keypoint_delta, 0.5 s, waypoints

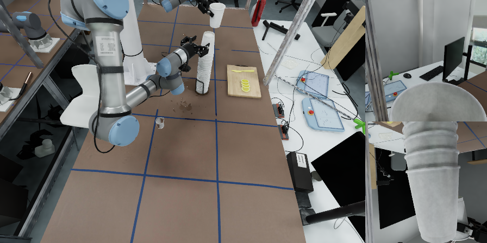R 119 580 934, 64 1 77, -77 -8 64, 87. L 214 536 1144, 68 37 -63, -68 -1 -73, 82. Camera 1010, 2 82 57, 100 -2 0

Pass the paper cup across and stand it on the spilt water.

R500500500503500496496500502 L482563661559494536512494558
